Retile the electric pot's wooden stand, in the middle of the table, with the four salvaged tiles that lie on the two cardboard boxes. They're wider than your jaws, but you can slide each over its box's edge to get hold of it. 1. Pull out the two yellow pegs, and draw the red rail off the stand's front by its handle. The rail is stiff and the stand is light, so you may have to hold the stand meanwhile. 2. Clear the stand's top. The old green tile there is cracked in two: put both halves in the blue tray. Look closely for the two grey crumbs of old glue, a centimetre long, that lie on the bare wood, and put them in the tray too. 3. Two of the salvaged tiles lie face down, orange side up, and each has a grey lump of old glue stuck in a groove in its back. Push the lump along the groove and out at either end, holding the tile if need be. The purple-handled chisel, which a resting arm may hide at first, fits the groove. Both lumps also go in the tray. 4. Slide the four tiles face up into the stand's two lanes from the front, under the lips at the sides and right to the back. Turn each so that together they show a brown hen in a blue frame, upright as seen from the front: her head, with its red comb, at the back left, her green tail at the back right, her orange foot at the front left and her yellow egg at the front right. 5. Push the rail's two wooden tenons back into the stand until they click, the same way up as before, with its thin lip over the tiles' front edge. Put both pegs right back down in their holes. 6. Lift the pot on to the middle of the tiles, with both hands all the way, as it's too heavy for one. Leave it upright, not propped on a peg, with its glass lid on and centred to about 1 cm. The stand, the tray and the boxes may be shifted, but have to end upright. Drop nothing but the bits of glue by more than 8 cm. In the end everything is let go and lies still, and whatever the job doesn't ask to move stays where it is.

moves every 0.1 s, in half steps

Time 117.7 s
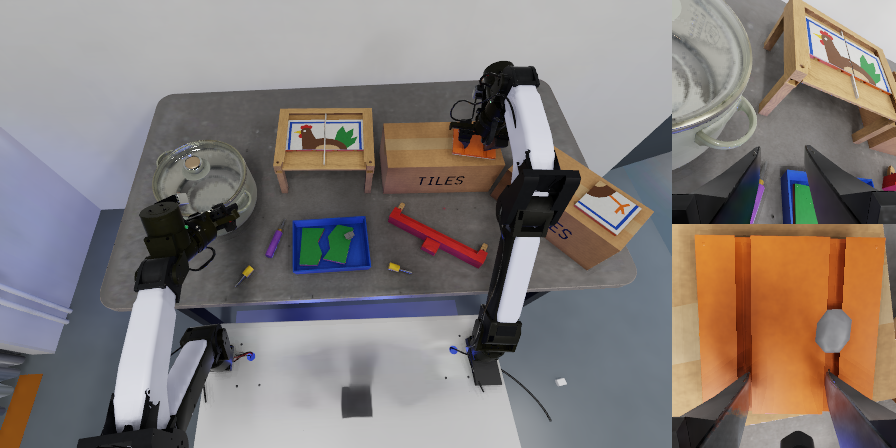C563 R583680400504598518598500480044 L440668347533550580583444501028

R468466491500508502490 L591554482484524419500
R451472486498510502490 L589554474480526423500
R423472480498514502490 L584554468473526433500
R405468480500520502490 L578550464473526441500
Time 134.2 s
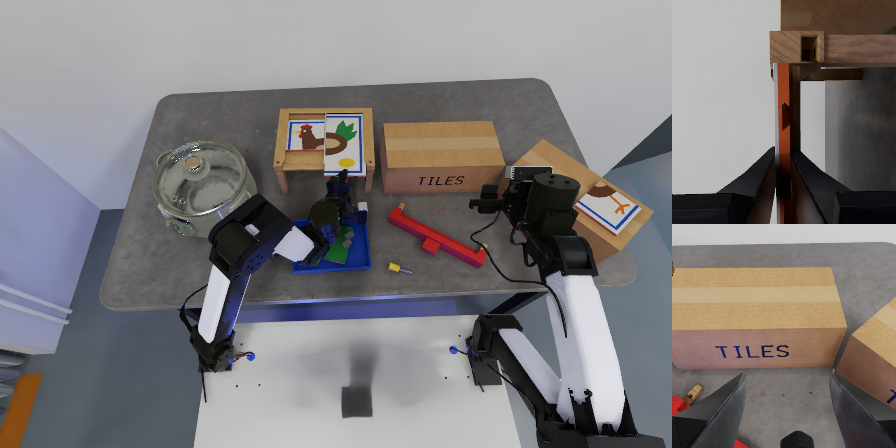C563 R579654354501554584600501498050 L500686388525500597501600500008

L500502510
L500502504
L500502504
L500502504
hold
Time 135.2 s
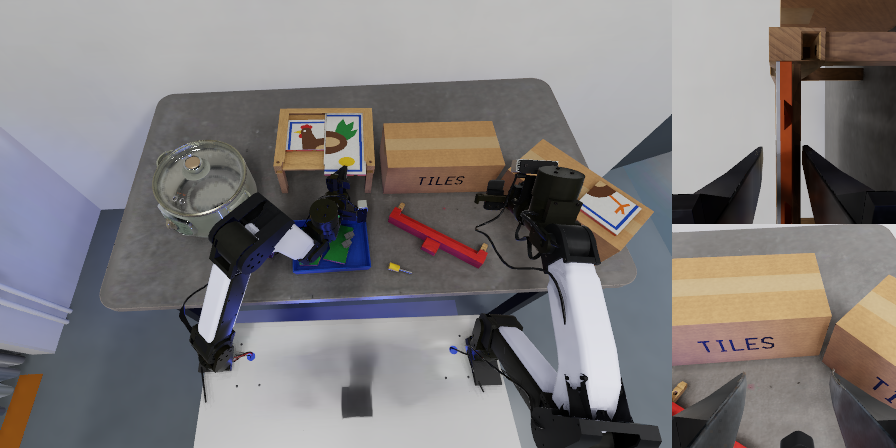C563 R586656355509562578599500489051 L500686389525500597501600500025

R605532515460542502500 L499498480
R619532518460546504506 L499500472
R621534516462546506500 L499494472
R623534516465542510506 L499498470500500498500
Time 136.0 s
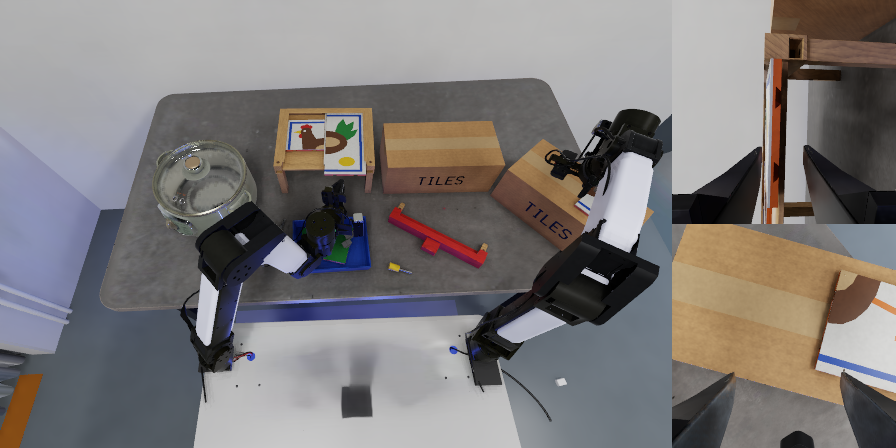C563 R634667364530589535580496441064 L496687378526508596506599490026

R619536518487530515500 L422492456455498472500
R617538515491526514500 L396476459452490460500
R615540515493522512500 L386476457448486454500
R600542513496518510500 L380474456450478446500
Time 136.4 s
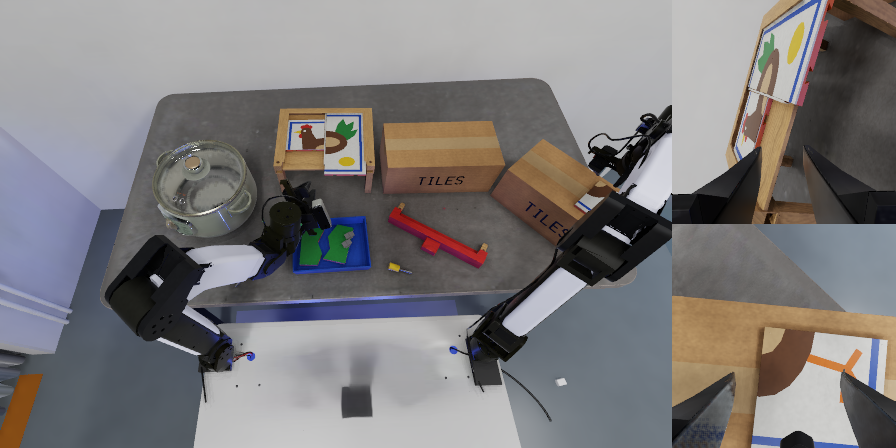C563 R655673368530592527571498429064 L479680372524525594529590468026

R586542512498516510500 L380474454453472444500
R562536509498512508500 L384472451455466442500
R548532506498508506500 L386468449459462438500
R522522503498504504500 L390462447465456438500
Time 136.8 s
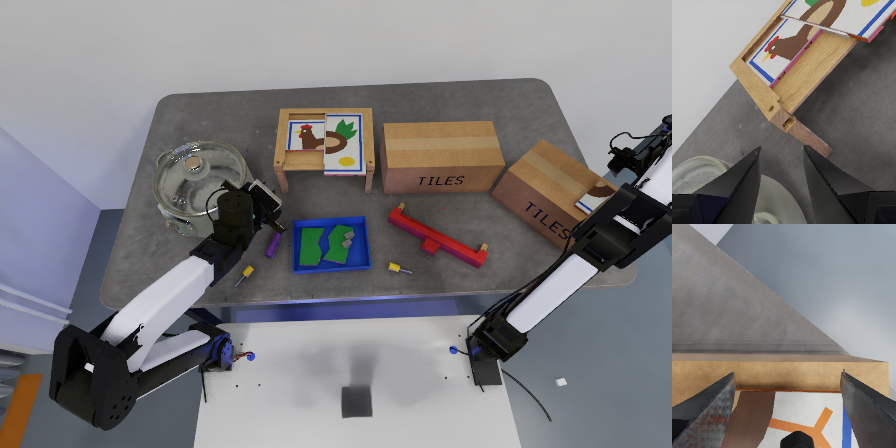C563 R670679370529593524565500424064 L452670363514542590573557462026

R506514500 L393462443469452438500
R498508500 L399458439477448441500
R498508500 L403458439481446443500
R498510500 L413460444486448449500
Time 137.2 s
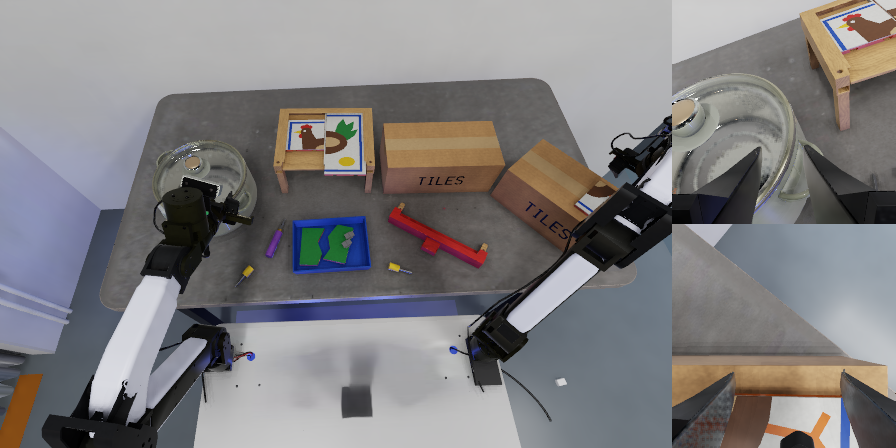C563 R671679370529593524564500424064 L432660353500550586597521488026

R498510500 L422462448492452458500
R498508500 L442468459495462470500
R498506500 L455472470499472478500
L477484483501486488500
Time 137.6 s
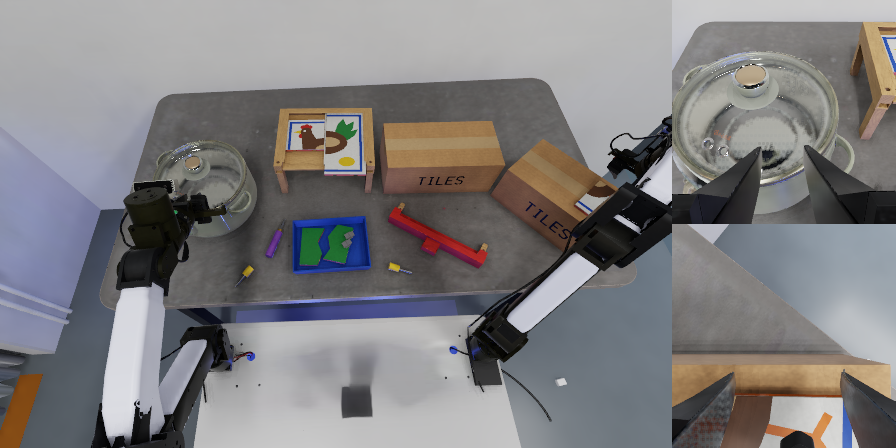C563 R670680370528593523564500423064 L420654347489553584599501513026

L494494492
L502498496
L502496496
L502496496
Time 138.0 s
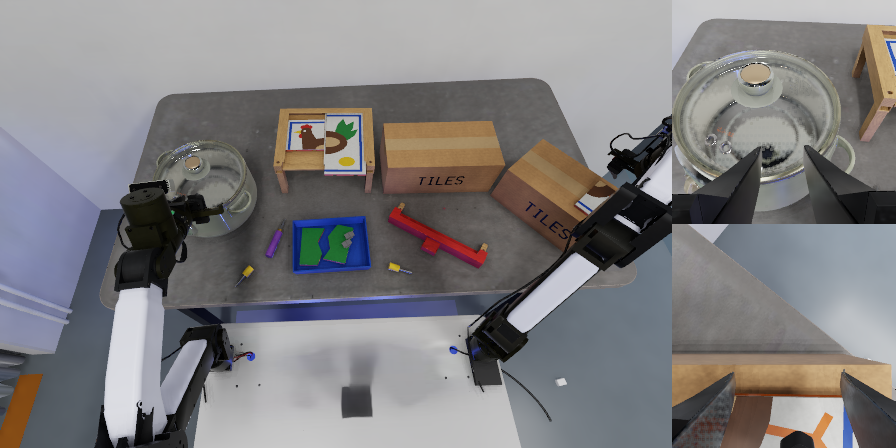C563 R670680370528593523564500423064 L420654347488554584599500514026

L502496496
hold
hold
hold
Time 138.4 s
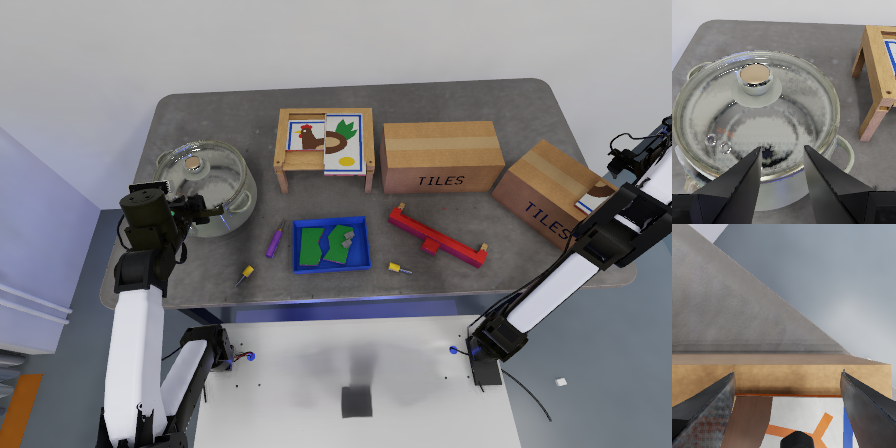C563 R670680370528593523564500423064 L420653347489553584599500514026

hold
hold
R502516500
R504530500502502498500
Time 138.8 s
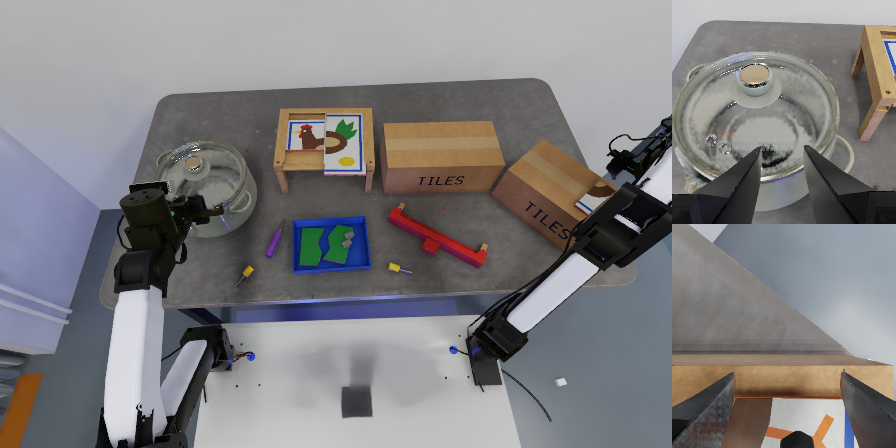C563 R670681370528593523564500423064 L420653346489553584599500513026

R500532498
R496516496
R486504489
R477502481
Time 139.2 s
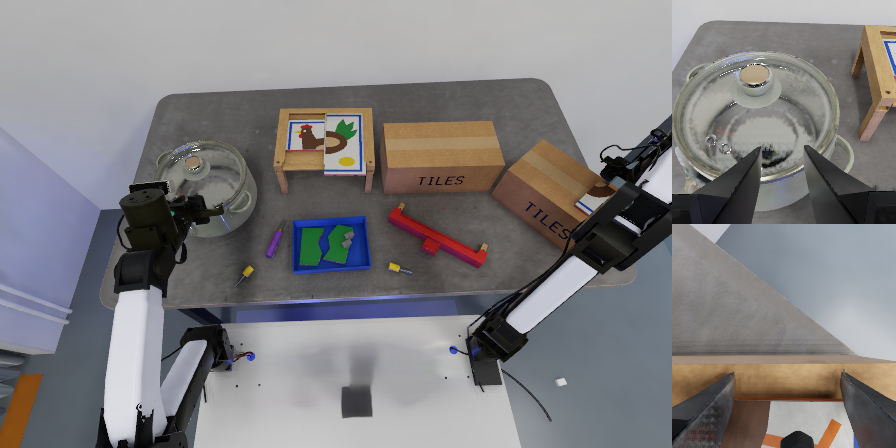C563 R670686369530592525564500423064 L420653346489553584599500513026

R469502473
R465504468496500504500
R464506466496500504500
R462508464496500504500
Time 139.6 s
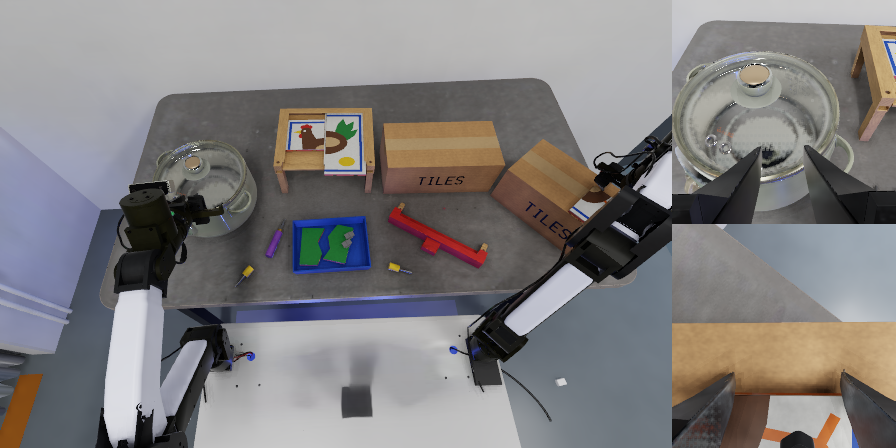C563 R665685365530592525563500423064 L420653346489553584599500513026

R464506466
R465504468
R477504477
R489504487
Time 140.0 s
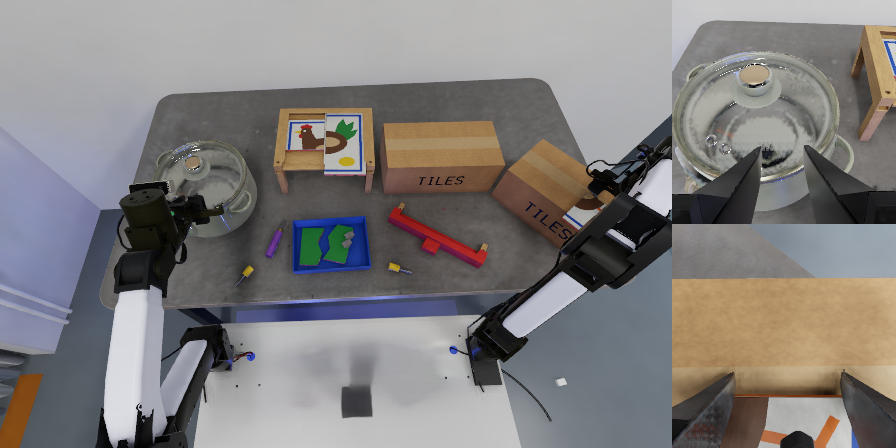C563 R660686360529593524563500423064 L420653346489553584599500513026

R494504494
R494504494
R500502498496500506500
R506498502494500508500
R508476506496500504500
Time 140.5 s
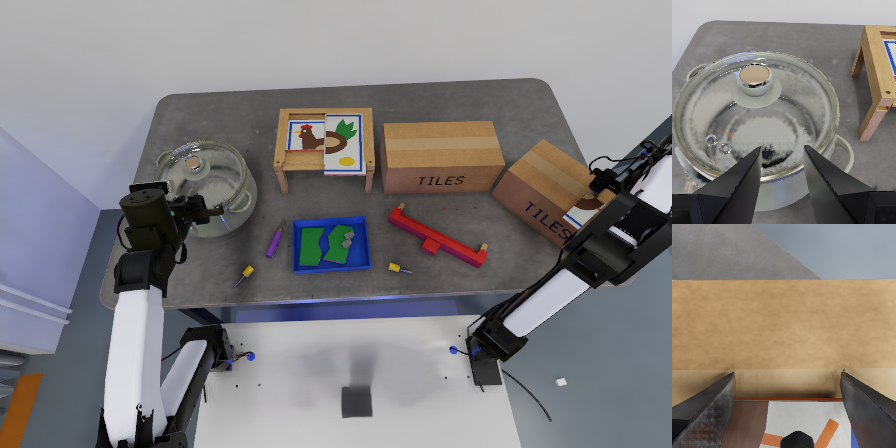C563 R660685360526594522563500423064 L420653346489553584599500513026

R506452504
R506440504502498496500
R506446506
R504470502
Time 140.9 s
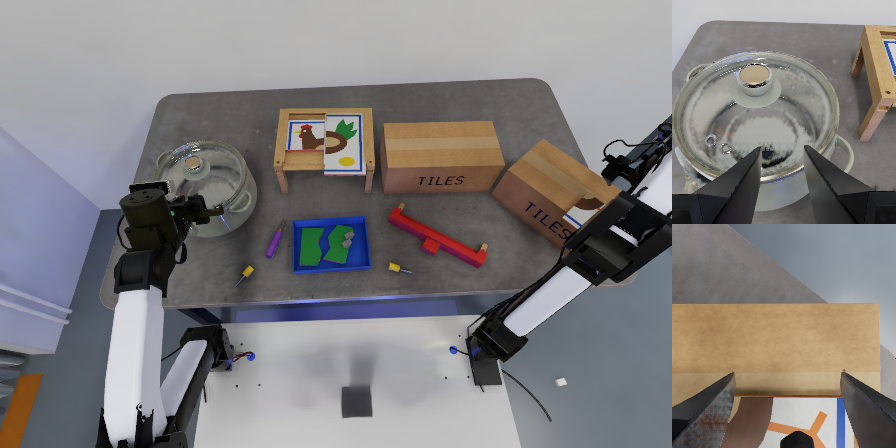C563 R661675362528593523564500423064 L420653346489553584599500513026

R500492498
hold
hold
hold
R508482506493492470500
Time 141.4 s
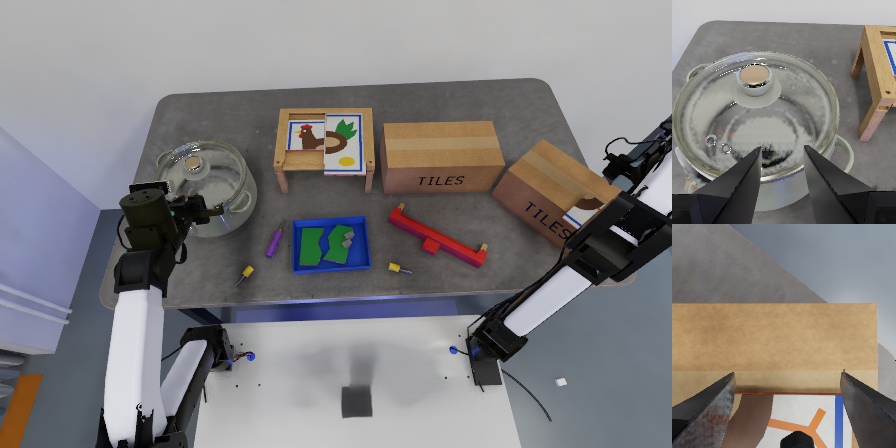C563 R661675361529593522564498423064 L420653346489553584599500513026

R512464511489484441500
R493446520486476421490
R475440521484474413490
R459448518482476413487
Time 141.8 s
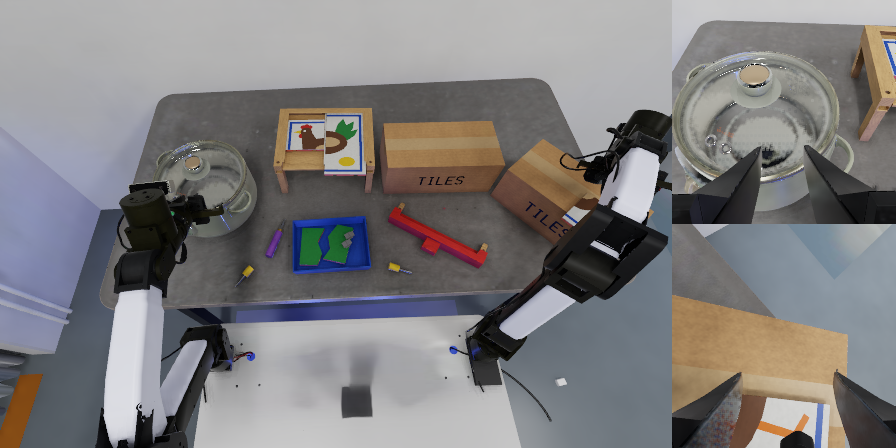C563 R658670363559578520568465435055 L420653346489553584599500513026

R451450516482478411491
R433458511486482413487
R420462506490484413491
R400484489492486422487
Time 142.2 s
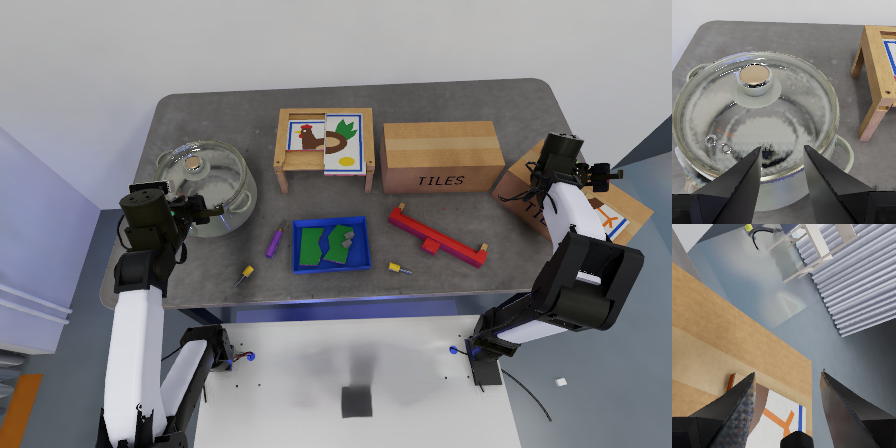C563 R641668365590535526544422455036 L420653346489553584599500513026

R389502473493488430491
R408522450489494445495
R431528435486498457500
R467528434483506469500
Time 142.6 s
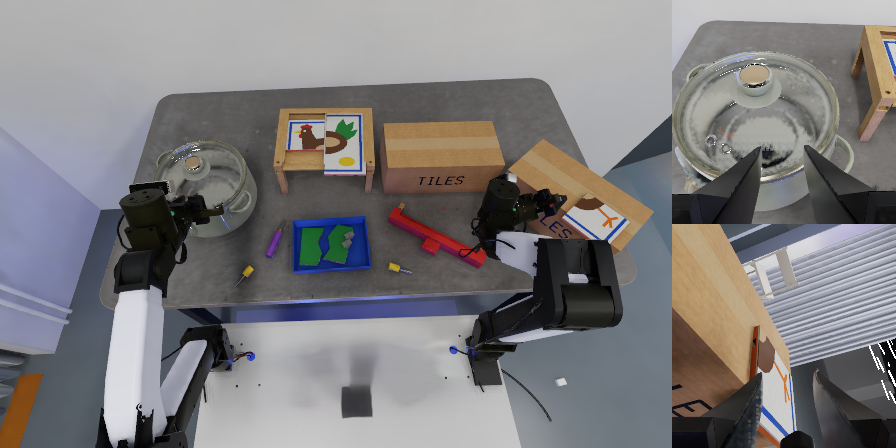C563 R624676356595508530518406470029 L420653346489553584599500513026

R491522444483508477500
R510516452483510483500
R518516457481510487500
R528518461478512489500
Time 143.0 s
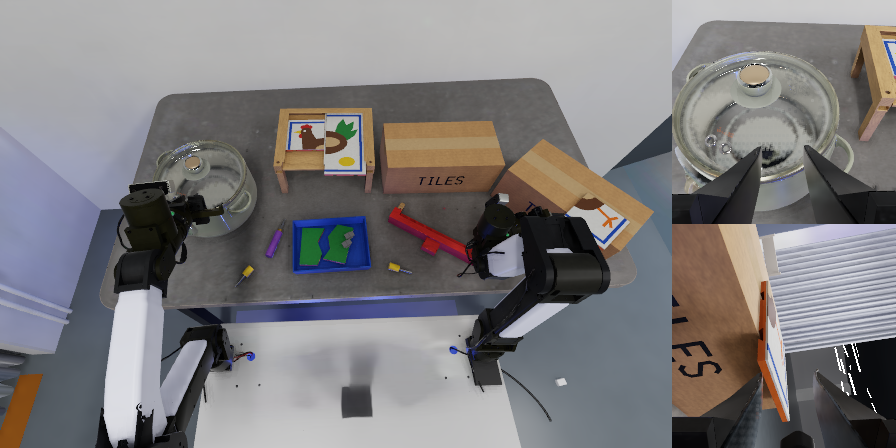C563 R625681348597502526507402482029 L420653346489553584599500513026

R534520464476512491500
R534516468478512493500
R531514471480510493500
R519506483490506496500
